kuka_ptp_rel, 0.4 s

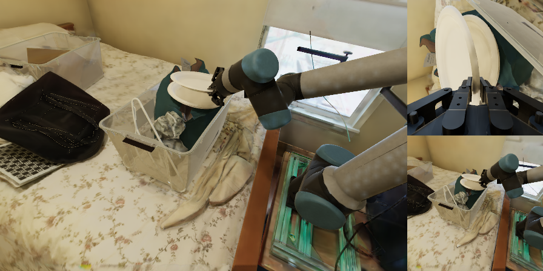R joints -190 -106 138 -169 -113 122, 450 -44 376, 59 -50 -63, -34 55 -76, 10. Camera 217 562 715, 29 -70 -65, -90 -44 8

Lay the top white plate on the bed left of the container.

PTP_REL {A1 -0.04, A2 0.27, A3 0.07, A4 -0.35, A5 0.03, A6 -0.03}
GRIP(0.0)
